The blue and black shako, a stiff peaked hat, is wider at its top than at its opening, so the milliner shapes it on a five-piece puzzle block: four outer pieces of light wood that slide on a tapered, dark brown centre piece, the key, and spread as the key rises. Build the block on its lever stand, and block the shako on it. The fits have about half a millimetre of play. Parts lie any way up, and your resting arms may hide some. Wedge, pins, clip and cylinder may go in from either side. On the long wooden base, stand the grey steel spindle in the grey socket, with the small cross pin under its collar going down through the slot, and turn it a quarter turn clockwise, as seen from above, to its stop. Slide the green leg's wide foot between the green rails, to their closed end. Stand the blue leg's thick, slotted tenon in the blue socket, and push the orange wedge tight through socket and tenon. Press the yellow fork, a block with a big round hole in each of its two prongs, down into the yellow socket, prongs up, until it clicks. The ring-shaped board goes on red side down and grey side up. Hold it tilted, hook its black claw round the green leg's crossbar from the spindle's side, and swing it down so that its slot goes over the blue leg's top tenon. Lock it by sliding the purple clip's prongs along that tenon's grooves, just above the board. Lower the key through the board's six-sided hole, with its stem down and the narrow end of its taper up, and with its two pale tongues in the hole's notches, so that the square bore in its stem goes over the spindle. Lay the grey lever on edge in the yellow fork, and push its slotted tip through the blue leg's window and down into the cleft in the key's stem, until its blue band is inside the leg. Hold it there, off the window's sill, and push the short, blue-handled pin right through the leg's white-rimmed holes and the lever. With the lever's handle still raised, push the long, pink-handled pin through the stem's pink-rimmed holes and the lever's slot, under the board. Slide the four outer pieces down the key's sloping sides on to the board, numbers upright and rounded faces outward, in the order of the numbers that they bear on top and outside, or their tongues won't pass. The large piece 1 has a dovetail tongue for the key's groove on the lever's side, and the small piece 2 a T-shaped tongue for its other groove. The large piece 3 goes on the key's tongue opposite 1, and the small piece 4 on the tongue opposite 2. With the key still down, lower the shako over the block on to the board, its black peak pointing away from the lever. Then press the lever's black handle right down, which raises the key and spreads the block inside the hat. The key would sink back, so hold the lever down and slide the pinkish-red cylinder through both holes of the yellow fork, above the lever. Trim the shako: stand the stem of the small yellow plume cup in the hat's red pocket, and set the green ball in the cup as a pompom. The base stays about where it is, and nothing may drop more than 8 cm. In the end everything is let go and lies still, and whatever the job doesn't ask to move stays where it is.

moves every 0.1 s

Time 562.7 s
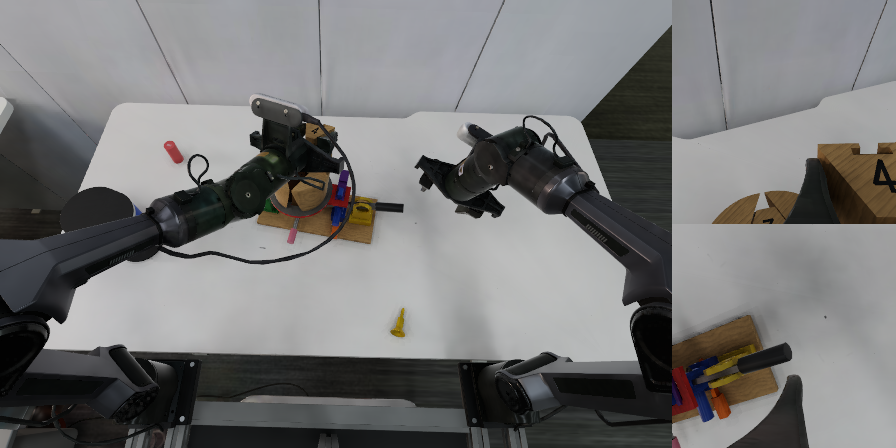C564 R554641332495596529585520451071 L494614349542536583590488459055

L480503514506489503490
L481509513505489504490
L482512512504489505490
L485514509503491505490
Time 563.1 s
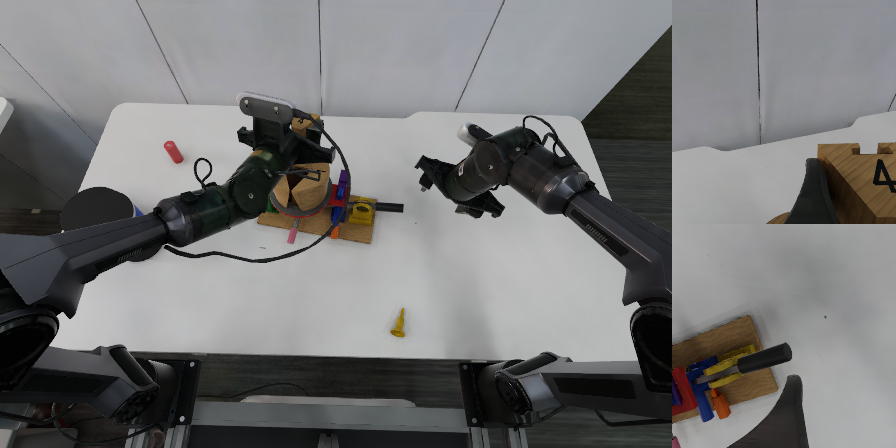C564 R554641332495596529585520451071 L488614354531530590595493470055

L489515507502492504490
L493515504501494504490
L495515503500495504490
L497516501500497504490
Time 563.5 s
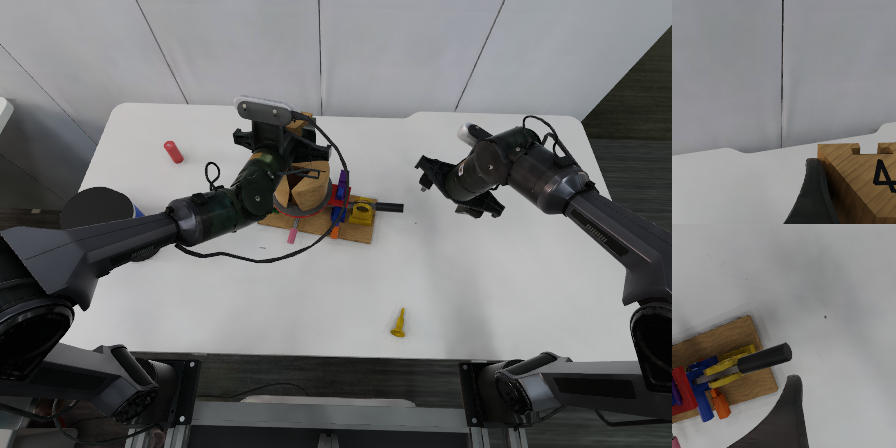C564 R554641332495596529585520451071 L485616356523528593597496477055

L499517499499498503490
L500517498499498503490
L502513498
L502510498
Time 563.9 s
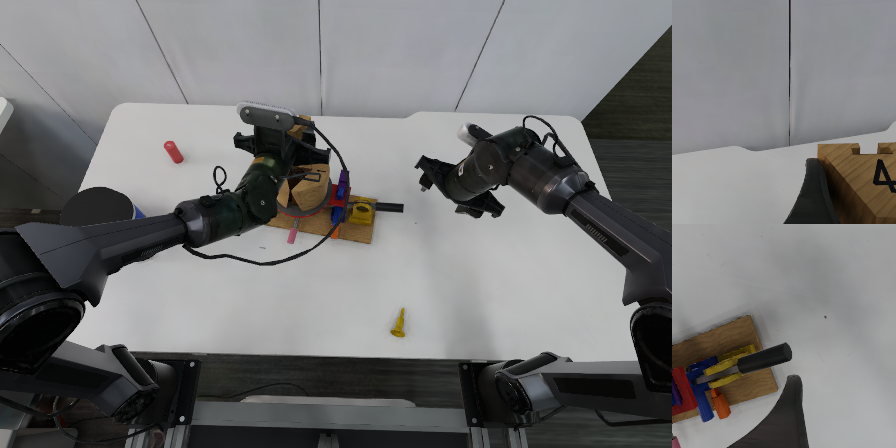C564 R554641332495596529585520451071 L484618357520528594598499479055

L502509498
L502509498
L502509498
L501507498
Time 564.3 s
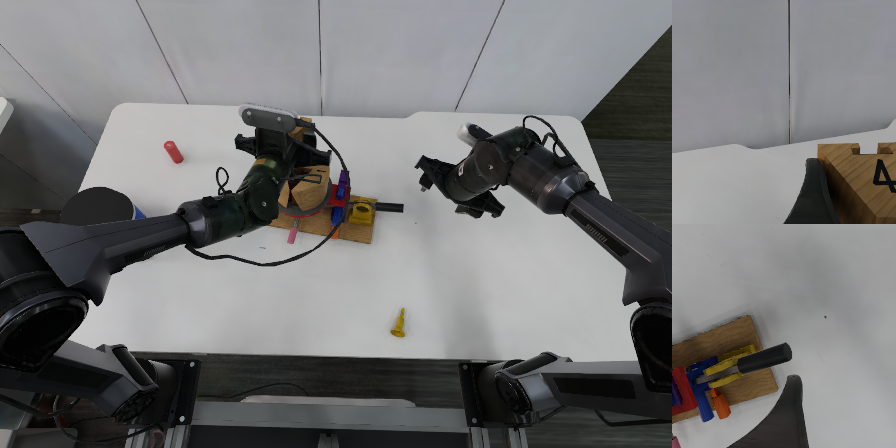C564 R554641332495596529585520451071 L484619356520528594598499479055

L501505498
L500502499
hold
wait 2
R495497499499503504500
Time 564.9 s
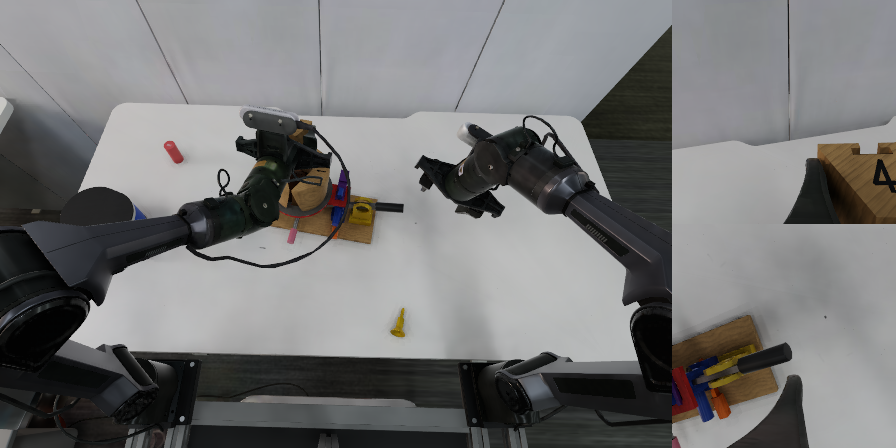C564 R554641332495596529585520451071 L485620356520529593598499479055

R489493498498505507500
R481486496497509511500
R475480494496512515500
R470478495495514517500
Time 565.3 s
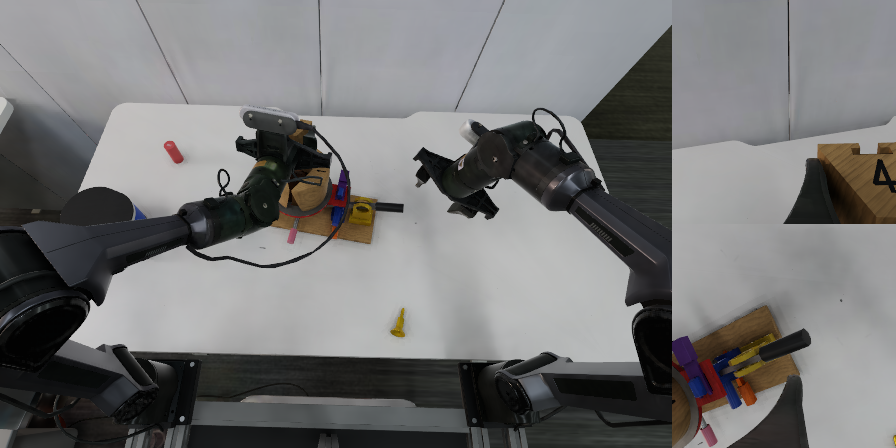C564 R549637331486595527577528442071 L485620356520529593598499479055

R465478496494514518500
R462479499494514518500
R460481502494514518500
R460483505494514518500
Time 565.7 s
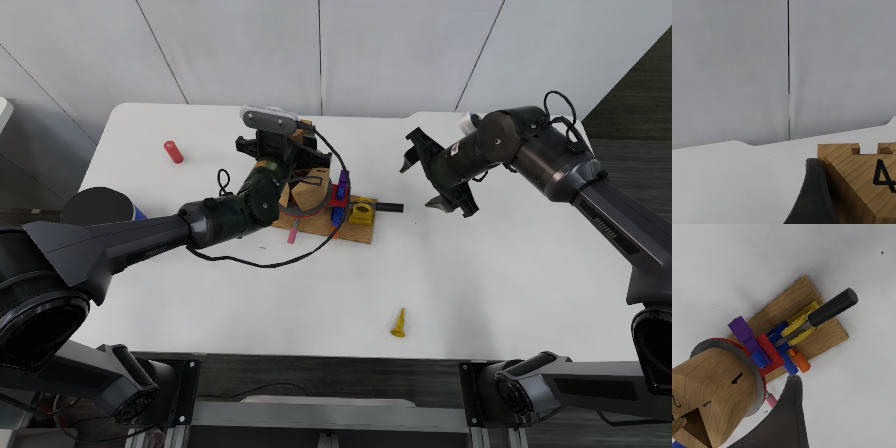C564 R538630332472592527559539429071 L485620356520529593598499479055

R461487506493514516500
R471492504494510511500
R475493504495508510500
R477493504495507509500
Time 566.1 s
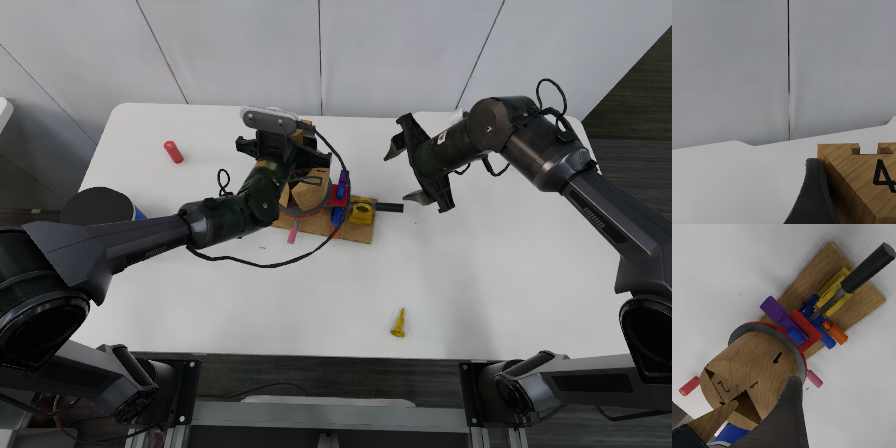C564 R529626334463589526544542421071 L485620356520529593598499479055

R478493504496507509500
R483496503497505506500
R485497502497504505500
R485496503498503505500
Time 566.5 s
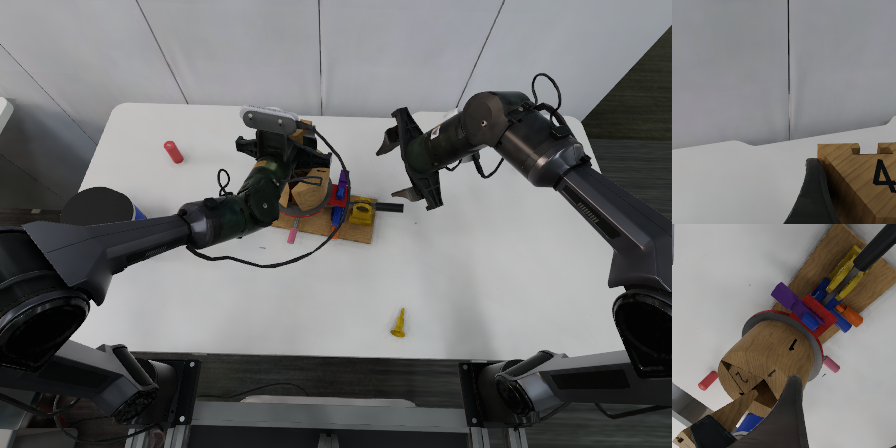C564 R525624334459587526536542417071 L485620356520529593598499479055

R485496503498503505500
R486496503498503505500
R488497502498502504500
R488496502498502504500
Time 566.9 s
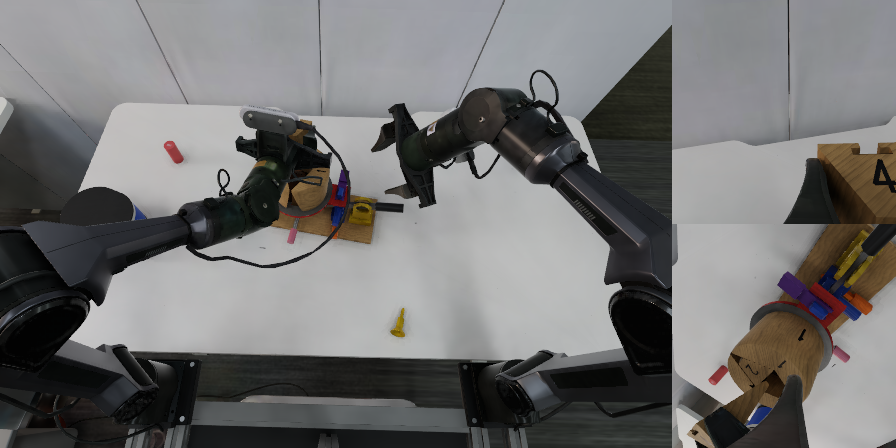C564 R523623335456586526532542415071 L485620356520529593598499479055

R487496502498502504500
R489497501498502503500
R492499500
R494500500
